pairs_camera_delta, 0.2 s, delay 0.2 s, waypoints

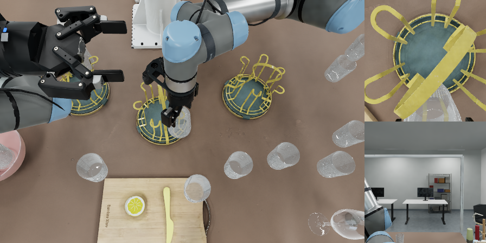R -83 -105 343, 100 -2 8, 5 91 -40, 88. L -7 -19 726, -1 46 89, 60 -71 38, 79. Camera 815, 7 -41 -91

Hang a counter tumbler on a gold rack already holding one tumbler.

R: position x=+0 y=+0 z=+0 rotation rx=+0.0 ry=-0.1 rz=-0.2 | L: position x=+3 y=-13 z=-32 rotation rx=+0.0 ry=-0.2 rz=+0.0 grip=-1
